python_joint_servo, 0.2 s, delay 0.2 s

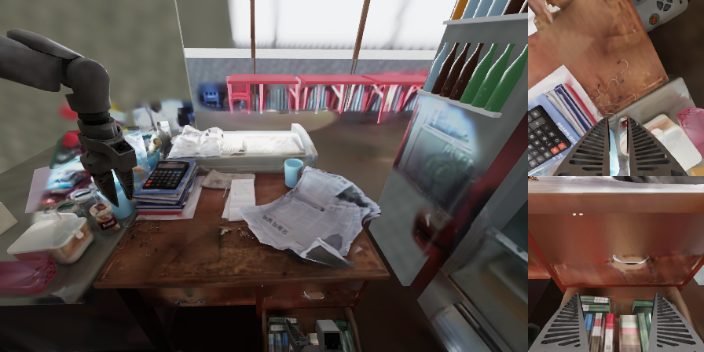R joints -107 2 -18 -131 -9 -24 -13, 328 -117 -135, 78 1 -62, 1 -100 0, 119. L joints -89 50 157 -84 -19 -16 -69, 534 430 157, 6 14 -99, -86 51 2, 30. Base. Camera 44 25 551, 84 -1 -54, -1 -100 1
right.servo_j([-1.864, 0.040, -0.318, -2.282, -0.155, -0.411, -0.223])
right.gripper.move(0.119)
left.servo_j([-1.557, 0.870, 2.740, -1.464, -0.324, -0.280, -1.201])
left.gripper.move(0.030)
base.move(0.000, 0.000, 0.000)

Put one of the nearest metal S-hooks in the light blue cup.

left.servo_j([-1.569, 0.954, 2.787, -1.656, -0.315, -0.240, -1.107])
left.gripper.move(0.037)
